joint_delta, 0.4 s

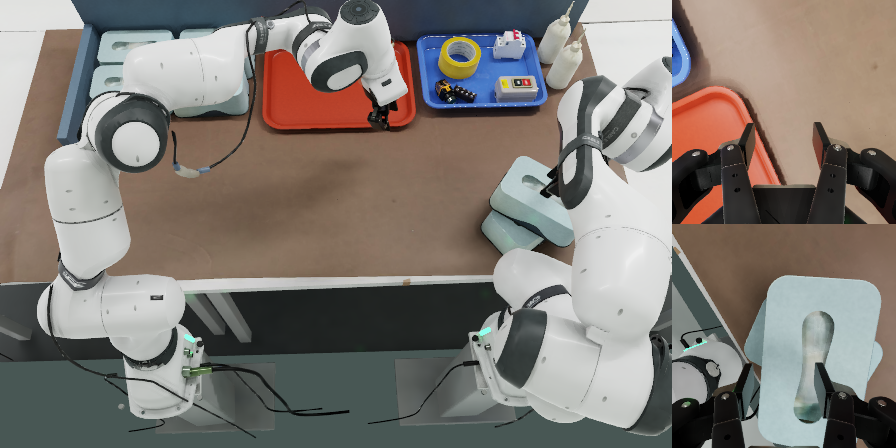R joints -30 -54 6 -157 17 96 -86, 249 -449 214, -2 25 -97, 85 -51 -15, 52. L joints -2 38 -64 -92 32 123 47, 471 -133 157, 4 -24 -97, -91 39 -13, 53. Camera -292 11 1175, 43 -1 -90, -2 -100 0

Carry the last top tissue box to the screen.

R477481436486454487454501 L413542512565504507492501
